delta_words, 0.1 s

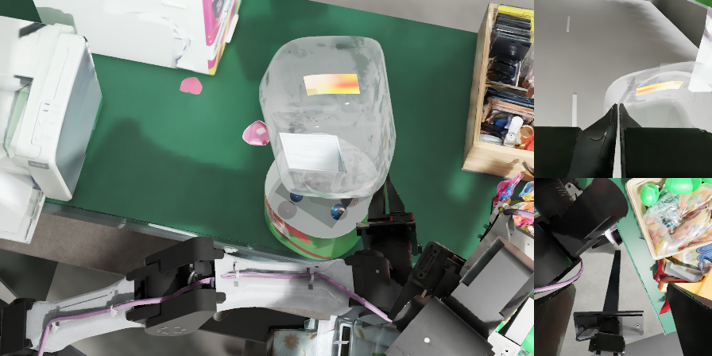R 215 1007 249, 29 86 43, 84 -1 -54, 87. L 166 1135 493, 1 12 99, -98 18 -1, 1. Camera 1336, 0 92 40, 100 0 0

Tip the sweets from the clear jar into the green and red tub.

R right 0 L left 23 up 14 away 33 tipnear 7 tipright 10 close 1
